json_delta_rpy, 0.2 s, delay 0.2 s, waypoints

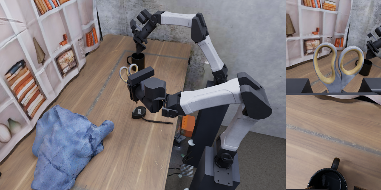R 538 -347 135, 62 23 -75, 33 -94 -2, 73. L 431 141 255, 71 -70 -3, -70 -71 11, 24. Camera 228 751 807, 18 -71 -68, -97 -25 0

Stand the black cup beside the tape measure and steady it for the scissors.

{"right": {"position": {"x": 9.7, "y": -18.2, "z": -25.0}, "rotation": {"roll": 0.1, "pitch": -2.1, "yaw": 0.6}, "grip": 0.99}, "left": {"position": {"x": -3.0, "y": -15.5, "z": -7.6}, "rotation": {"roll": -0.3, "pitch": -0.9, "yaw": -5.2}, "grip": 0.00}}
